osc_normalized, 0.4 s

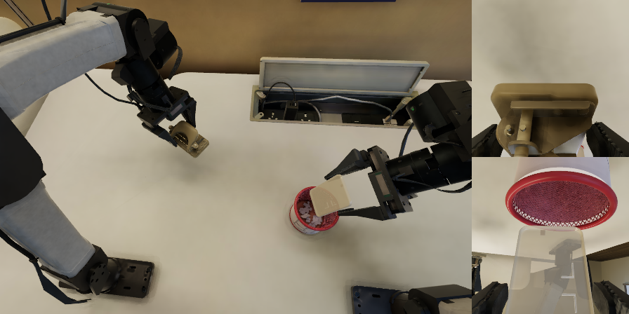R 180 -150 164, -15 71 -69, -96 -26 -6, 54. L 316 180 115, -20 -28 -94, 83 -55 -2, 51. Camera 50 2 566, 42 9 -90, 10 -99 -5

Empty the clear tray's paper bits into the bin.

[0.052, 0.123, 0.168, -0.192, -0.197, 0.295, 0.66, 0.000, 0.000, 0.000, 0.000, 0.000, 0.000, 0.75]
